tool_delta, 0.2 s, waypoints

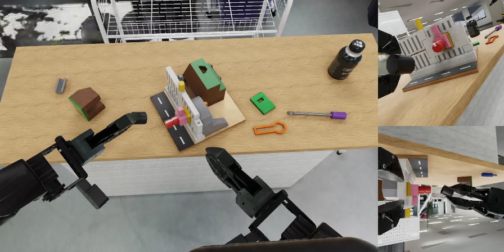R 50 634 247, -64 9 76, -4 -100 9, 33. L -141 644 348, 67 25 70, -44 89 10, 29. Camera 827, 0 89 45, 100 0 0

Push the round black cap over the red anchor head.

R500501501500500500501 L552488504521476457471
